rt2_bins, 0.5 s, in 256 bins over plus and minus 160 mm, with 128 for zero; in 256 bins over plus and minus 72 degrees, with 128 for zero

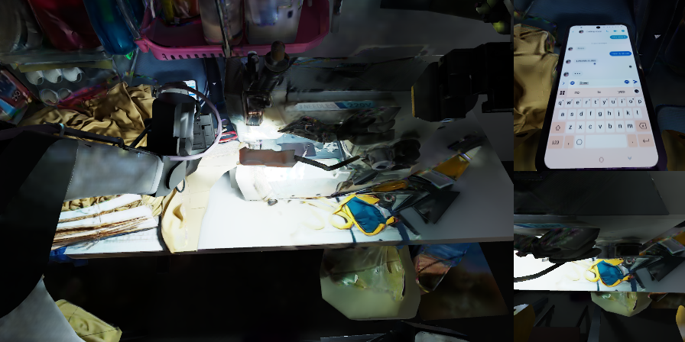R 277 -271 396, 48 0 -88, 1 -100 0, 94. L 470 124 140, 85 7 -52, 9 -100 1, 79. Camera 49 -2 649, 49 -5 -87, -6 -100 3

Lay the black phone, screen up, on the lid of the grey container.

0 128 128 128 128 128 128 0 128 129 128 128 128 128 78
